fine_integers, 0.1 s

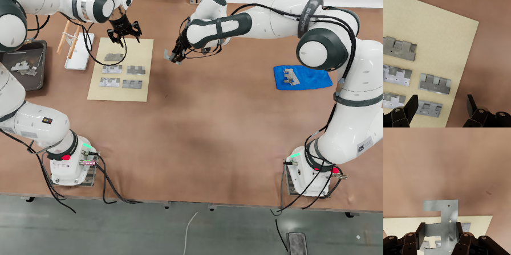R 450 100 144, -4 49 -87, -100 -2 4, 51. L 497 310 165, 0 -14 -99, 29 -95 13, 76. Camera -285 1 1067, 37 0 -93, 4 -100 2
44986,9967,14386,-19526,19396,5588,5127,49693,30953,16468,29719,4446,-307,7608

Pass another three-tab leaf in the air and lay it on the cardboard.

45421,10491,13683,-19611,19313,5045,3219,47681,28582,18763,28725,8023,-781,7563
